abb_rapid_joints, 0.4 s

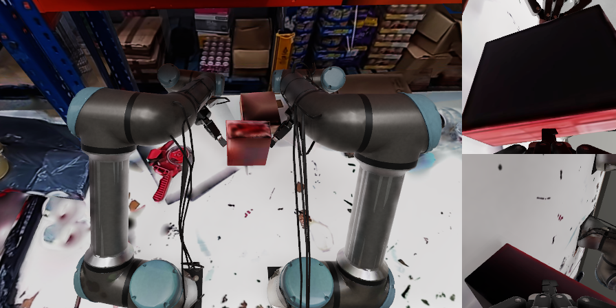R joints -91 -125 -86 -112 130 -89, 479 -152 108, -60 66 -45, -59 2 81, 0. L joints 79 -47 78 -56 -138 265, 487 23 107, -74 -61 -29, -37 1 93, 0. Camera -103 -7 950, 54 0 -84, -2 -100 -1
T_ROB_R: MoveAbsJ [-91.4,-125.0,-85.9,-112.2,130.5,-89.1], vmax, fine, tool0;
T_ROB_R: g_MoveTo 0.0;
T_ROB_L: MoveAbsJ [79.3,-46.9,78.0,-56.2,-137.8,265.1], vmax, fine, tool0;
T_ROB_L: g_MoveTo 0.0;

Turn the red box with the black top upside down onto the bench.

T_ROB_R: MoveAbsJ [-91.7,-126.0,-86.3,-111.7,130.9,-89.1], vmax, fine, tool0;
T_ROB_L: MoveAbsJ [79.4,-46.1,77.9,-56.6,-137.6,265.6], vmax, fine, tool0;
